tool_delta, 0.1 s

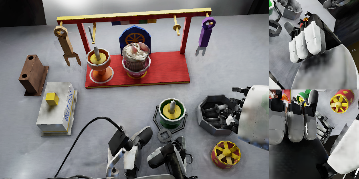R 219 402 185, 1 100 3, 87 0 -49, 73, tips 40 124 70, 44 24 78, 27 74 5, 40 74 -9, 51 73 -27. L 42 447 184, 26 62 74, 94 -1 -33, 49, tips 34 -110 71, 35 -35 74, 12 -75 5, 24 -76 -10, 38 -78 -26. Camera 491, -4 82 56, 100 5 0

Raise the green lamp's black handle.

R500500500500500500498t500499500i500500500 L500501509501501500459t501506499i500495499
